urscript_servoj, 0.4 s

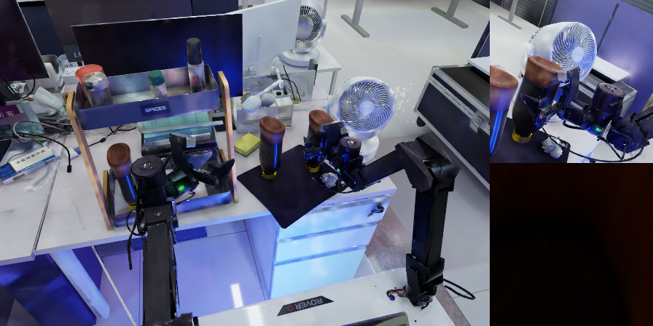R joints 10 109 51 55 7 1, 522 -217 145, 99 8 -9, 8 -100 0, 87. L joints 1 57 48 10 60 -20, 286 158 335, 51 -86 0, -80 -48 35, 87. Camera -286 236 867, 71 -17 -69, -24 -97 0
servoj([0.1780, 1.9087, 0.8860, 0.9617, 0.1165, 0.0206]) # right
rq_move(1) # right
servoj([0.0111, 0.9957, 0.8338, 0.1772, 1.0447, -0.3477]) # left
rq_move(1) # left

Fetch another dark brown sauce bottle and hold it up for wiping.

servoj([0.1767, 1.9087, 0.8880, 0.9581, 0.1092, 0.0194]) # right
rq_move(119) # right
rq_move(0) # left
